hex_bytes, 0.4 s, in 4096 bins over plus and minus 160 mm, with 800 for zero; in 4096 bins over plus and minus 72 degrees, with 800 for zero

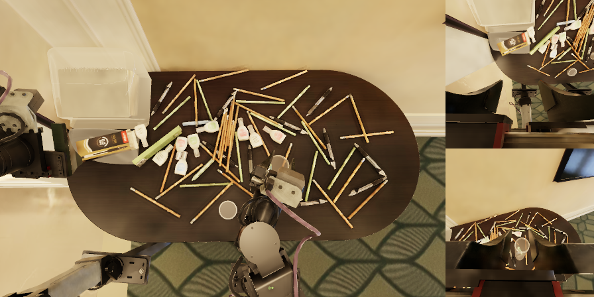R 125 511 104, 40 4 91, 91 -5 -40, 40. L -354 519 109, 5 88 47, 100 -2 -6, 87. Camera 822, 0 97 24, 100 0 0

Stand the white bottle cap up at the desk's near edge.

75979682E8637777467C6800800800800800800000
